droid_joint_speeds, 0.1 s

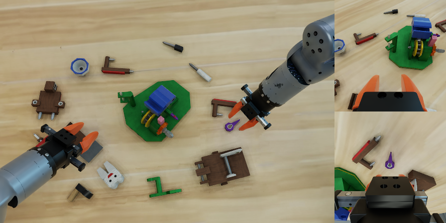R joints 18 123 -83 54 27 73, 318 -184 52, -21 42 -89, -83 -55 -7, 32. L joints -40 86 -32 -13 2 -1, 302 163 137, 59 -47 -66, -61 -79 0, 31. Camera 138 1 756, 30 -2 -95, -8 -100 0

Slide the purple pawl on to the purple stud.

[-0.03, 0.10, -0.14, 0.20, 0.01, 0.03, 0.64, 0.00, 0.00, 0.00, 0.00, 0.00, 0.00, 0.65]
